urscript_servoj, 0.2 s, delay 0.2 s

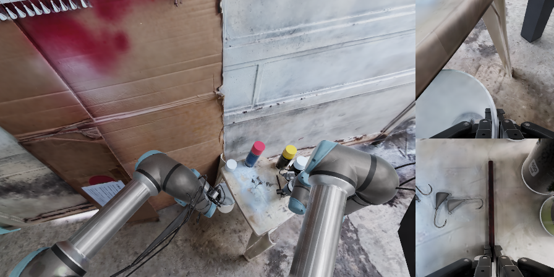R joints 70 -5 92 -179 -82 152, 574 -334 441, 7 12 -99, 14 -98 -11, 7. L joints 64 11 71 -173 -125 -83, 506 38 366, -24 -51 -83, -85 52 -8, 10. Camera 121 -12 1663, 56 11 -82, 11 -99 -6
servoj([1.2165, -0.0848, 1.6077, -3.1166, -1.4310, 2.6594]) # right
rq_move(235) # right
servoj([1.1190, 0.1983, 1.2353, -3.0174, -2.1730, -1.4524]) # left
rq_move(226) # left

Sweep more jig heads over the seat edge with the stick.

servoj([1.2561, -0.1133, 1.6002, -3.0210, -1.4255, 2.6857]) # right
rq_move(255) # right
rq_move(255) # left
